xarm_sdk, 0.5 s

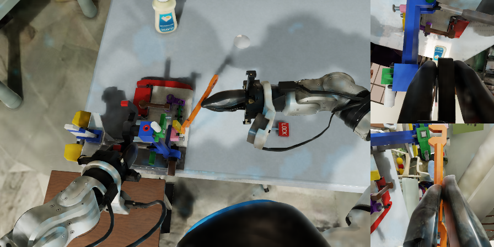R 306 -79 189, 31 95 -9, 17 4 98, 8. L 287 86 148, 62 -46 -64, 41 88 -23, 12. Camera 111 33 661, 33 -11 -94, -32 -95 0
right.set_servo_cartesian([306.1, -78.6, 188.8, 95.4, -8.6, 160.9])
right.set_gripper_position(88)
left.set_servo_cartesian([286.6, 85.6, 148.2, -160.1, 47.1, 169.9])
left.set_gripper_position(131)

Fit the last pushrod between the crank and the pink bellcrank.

right.set_servo_cartesian([256.2, -6.8, 173.7, 102.9, -2.4, 184.7])
right.set_gripper_position(0)
left.set_servo_cartesian([286.6, 85.6, 148.2, -160.1, 47.0, 169.8])
left.set_gripper_position(0)
